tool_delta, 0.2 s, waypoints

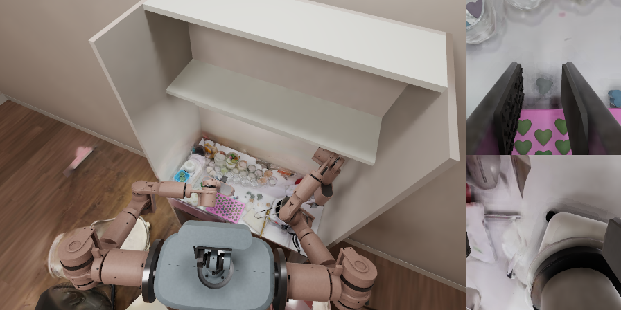R 419 1143 496, -1 100 1, -9 0 -100, 82. L -20 1222 580, 17 92 37, 91 0 -41, 23. Camera 1274, 2 84 54, 100 -2 0

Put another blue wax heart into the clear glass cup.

R500500500 L500500501500500500501
